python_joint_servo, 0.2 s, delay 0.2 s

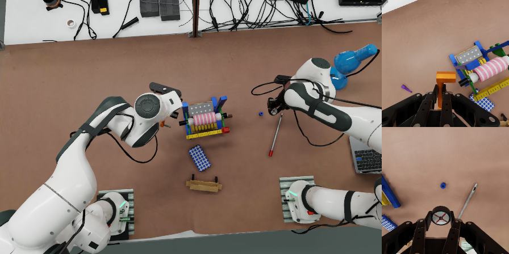R joints -14 7 28 -129 11 121 14, 442 -372 158, -28 14 -95, -13 -99 -11, 44. L joints -37 -5 -2 -123 6 126 -23, 441 172 302, 19 -4 -98, -37 -93 -4, 14. Camera 237 72 1203, 14 -1 -99, -7 -100 0
right.servo_j([-0.247, 0.120, 0.497, -2.246, 0.191, 2.104, 0.247])
right.gripper.move(0.044)
left.servo_j([-0.652, -0.082, -0.038, -2.154, 0.107, 2.205, -0.399])
left.gripper.move(0.014)

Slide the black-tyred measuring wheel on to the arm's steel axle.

right.servo_j([-0.225, -0.180, 0.547, -2.306, 0.531, 1.909, 0.017])
right.gripper.move(0.003)
left.servo_j([-0.684, -0.209, -0.144, -2.165, 0.001, 2.386, -0.901])
left.gripper.move(0.000)
